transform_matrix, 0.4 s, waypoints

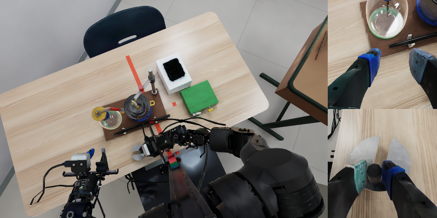R 147 100 51, 1 88 -47, 100 -1 0, 13. L 210 221 190, 73 -28 -62, -36 -93 0, 31. Camera 144 1 770, 18 -8 -98, -41 -91 0
right matrix: 0.004 1.000 0.009 0.147 0.473 -0.009 0.881 0.100 0.881 0.001 -0.473 0.051; gripper: 0.013
left matrix: 0.578 -0.363 0.730 0.210 -0.225 -0.932 -0.285 0.221 0.784 0.000 -0.621 0.190; gripper: 0.031

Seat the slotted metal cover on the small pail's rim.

right matrix: 0.180 0.901 0.395 0.202 0.412 -0.434 0.801 0.053 0.893 0.018 -0.449 0.131; gripper: 0.000
left matrix: 0.578 -0.362 0.731 0.210 -0.224 -0.932 -0.284 0.221 0.785 0.000 -0.620 0.191; gripper: 0.032
